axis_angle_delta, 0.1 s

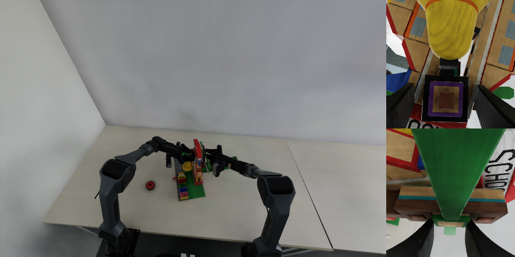R 418 -62 179, 48 85 -19, 25 7 97, 30. L 393 29 178, 11 -87 -48, 93 26 -26, 60. Camera -93 -7 906, 69 4 -72, 10 -99 3

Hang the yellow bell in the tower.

right position: 0.1 -0.2 -0.1; rotation: 0.12 0.25 -0.96 0.5; gripper: 1.9
left position: -0.1 0.1 -0.1; rotation: 0.80 -0.27 -0.53 0.4; gripper: 6.0
